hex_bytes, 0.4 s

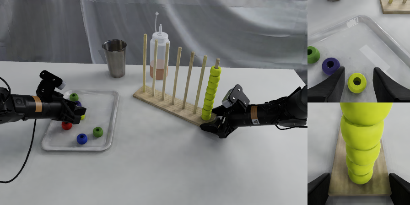R 182 501 485, -69 58 43, 54 2 84, 71. L -219 464 487, 47 62 63, 81 -1 -58, 36. Camera 513, 1 67 74, 100 -2 0

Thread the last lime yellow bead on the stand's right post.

8008008008008008005EE7A37EC8678018078059F3
